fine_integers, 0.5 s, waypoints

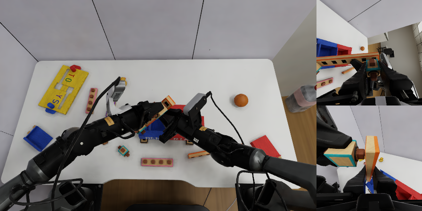R 248 22 260, 60 78 -20, 70 -63 -34, 15. L 230 34 327, 50 -77 -40, 5 -44 90, 31. Camera 12 8 854, 40 3 -92, 0 -100 -4
24844,2219,26027,-19033,-5475,-13042,1538,23050,3397,32668,19816,3763,4962,3102

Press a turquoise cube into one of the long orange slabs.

24890,2217,26298,-18983,-5327,-13075,0,22915,3254,32700,19785,3699,4928,0
